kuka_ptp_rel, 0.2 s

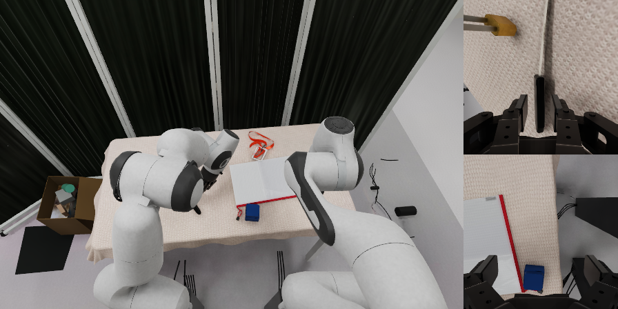R joints -1 -41 0 -153 -1 113 45, 334 -252 314, 1 -2 -100, -100 -1 -1, 85. L joints -16 26 -4 -121 21 113 -118, 428 163 59, -38 46 -80, 50 -63 -60, 25. Camera -105 11 1156, 56 0 -83, 0 -100 0

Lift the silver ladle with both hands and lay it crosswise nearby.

L: PTP_REL {A1 -0.05, A2 0.23, A3 0.45, A4 -0.83, A5 0.23, A6 1.00, A7 -0.09}
